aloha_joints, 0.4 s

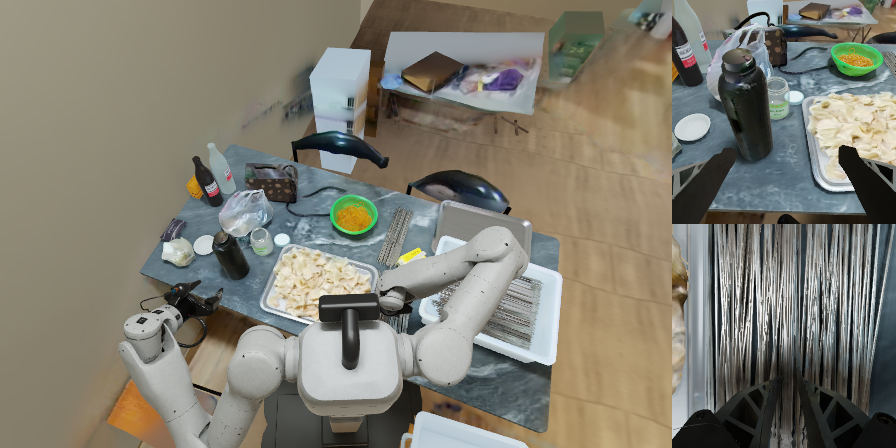R joints -161 50 124 -132 166 -16 -51, 241 -159 39, 7 -6 -100, -26 -96 4, 17. L joints 132 -65 -165 -129 -17 50 -79, 256 404 275, 75 -31 -58, -36 -93 3, 82. Camera -190 25 1287, 55 -1 -84, -3 -100 -1
[2.306, -1.133, -2.888, -2.247, -0.305, 0.867, -1.382, 1.00, -2.815, 0.876, 2.159, -2.309, 2.897, -0.285, -0.886, 0.21]

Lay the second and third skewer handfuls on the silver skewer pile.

[2.306, -1.133, -2.888, -2.247, -0.305, 0.867, -1.382, 1.00, -2.811, 0.844, 2.185, -2.325, 2.888, -0.273, -0.922, 0.19]
